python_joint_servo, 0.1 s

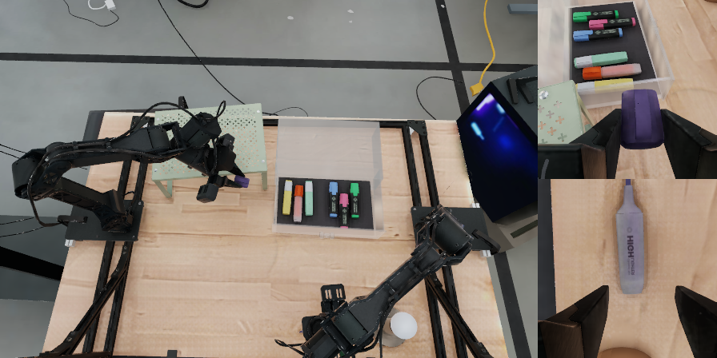R joints 42 123 99 -66 2 35, -269 -148 72, 1 2 -100, 99 10 1, 45. L joints 23 77 56 -27 26 24, 71 99 196, -16 -72 -67, -98 20 2, 26. Camera -292 5 1032, 40 2 -91, 3 -100 -1
right.servo_j([0.727, 2.144, 1.731, -1.149, 0.027, 0.610])
right.gripper.move(0.045)
left.servo_j([0.396, 1.343, 0.983, -0.479, 0.451, 0.418])
left.gripper.move(0.026)

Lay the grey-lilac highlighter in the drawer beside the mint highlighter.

right.servo_j([0.736, 2.161, 1.749, -1.148, 0.029, 0.599])
right.gripper.move(0.046)
left.servo_j([0.144, 1.337, 1.027, -0.549, 0.286, 0.275])
left.gripper.move(0.000)
